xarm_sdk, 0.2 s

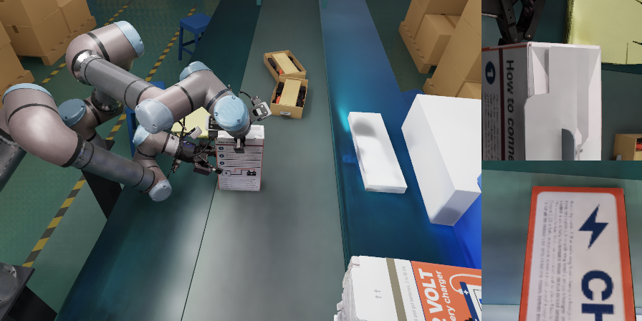R 606 211 113, 90 8 -43, -9 100 0, 69. L 686 196 293, 1 67 -74, -7 74 67, 87. Camera 789 -594 961, -10 70 -71, 99 14 0
right.set_servo_cartesian([606.3, 211.1, 112.5, 179.6, 64.8, -175.2])
right.set_gripper_position(672)
left.set_servo_cartesian([685.7, 195.7, 293.5, 137.9, 3.1, -177.4])
left.set_gripper_position(848)

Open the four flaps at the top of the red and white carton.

right.set_servo_cartesian([606.2, 211.1, 112.6, 179.7, 64.8, -175.0])
right.set_gripper_position(278)
left.set_servo_cartesian([685.2, 199.8, 292.4, 138.0, 3.1, -177.3])
